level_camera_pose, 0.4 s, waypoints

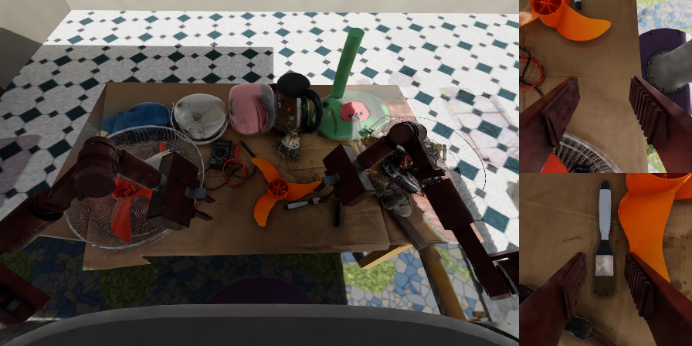R 193 709 358, -49 87 -11, -24 -1 97, 33. L -140 611 267, 50 87 0, 0 0 -100, 42. Base. Head 0 58. Camera 754, 0 85 53, 100 0 0
R548677340451587489476499597033 L465653317550587500500500400042 B500500500 E500500

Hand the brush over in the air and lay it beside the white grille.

R549685339452587489478500598003 L465653317550587500499500400040 E500499
